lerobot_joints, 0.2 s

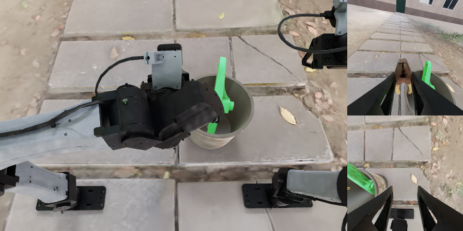R joints -12 76 95 -83 -7 -11, 272 -347 303, 46 2 -89, 2 -100 -2, 50. L joints -78 87 89 -52 -64 -55, 221 4 319, 94 -8 -33, -4 -99 13, 34. Camera -91 8 712, 46 -1 -89, -1 -100 1
{"right_j1.pos": -12.1, "right_j2.pos": 75.8, "right_j3.pos": 95.2, "right_j4.pos": -82.7, "right_j5.pos": -6.6, "right_j6.pos": -11.0, "right_grip.pos": 51, "left_j1.pos": -77.9, "left_j2.pos": 87.2, "left_j3.pos": 88.9, "left_j4.pos": -51.7, "left_j5.pos": -64.0, "left_j6.pos": -55.2, "left_grip.pos": 35}

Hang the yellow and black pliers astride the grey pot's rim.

{"right_j1.pos": -12.1, "right_j2.pos": 75.8, "right_j3.pos": 95.2, "right_j4.pos": -82.7, "right_j5.pos": -6.6, "right_j6.pos": -11.0, "right_grip.pos": 52, "left_j1.pos": -78.0, "left_j2.pos": 86.6, "left_j3.pos": 83.2, "left_j4.pos": -45.7, "left_j5.pos": -64.5, "left_j6.pos": -56.0, "left_grip.pos": 0}
